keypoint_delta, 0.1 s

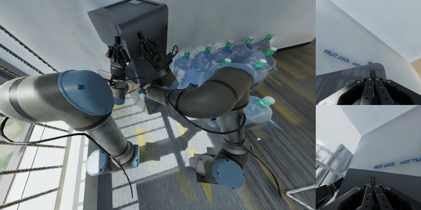R -91 208 490, -54 -76 35, 67 -14 73, 0. L -186 206 451, 22 -83 52, 92 1 -39, 0. Camera 1061, -3 87 48, 100 4 0

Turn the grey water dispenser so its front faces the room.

R498500502 L500500500496501501504501498
